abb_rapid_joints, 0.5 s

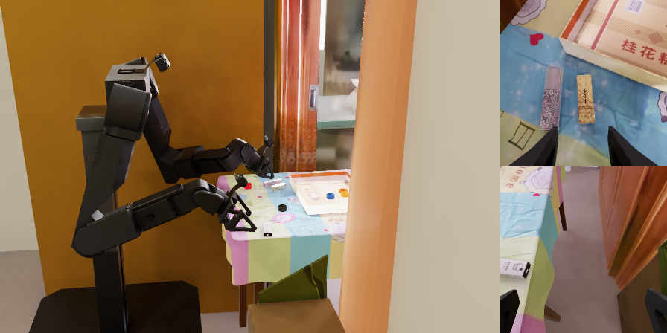R joints 18 11 -8 -128 -14 0 55, 332 -265 102, 83 1 -56, 1 -100 0, 99. L joints 18 -9 -36 97 -12 59 -80, 455 179 69, 63 31 -71, 43 -90 -2, 40. Camera 150 -1693 791, 12 93 -34, 99 -13 0
T_ROB_R: MoveAbsJ [17.6,11.2,-8.3,-127.7,-13.7,-0.3,55.1], vmax, fine, tool0;
T_ROB_R: g_MoveTo 99.4;
T_ROB_L: MoveAbsJ [18.1,-9.3,-36.3,97.5,-12.2,58.5,-79.8], vmax, fine, tool0;
T_ROB_L: g_MoveTo 40.0;

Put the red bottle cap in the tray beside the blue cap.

T_ROB_L: MoveAbsJ [8.5,-9.4,-31.1,106.0,-17.8,57.0,-82.0], vmax, fine, tool0;
T_ROB_L: g_MoveTo 40.7;
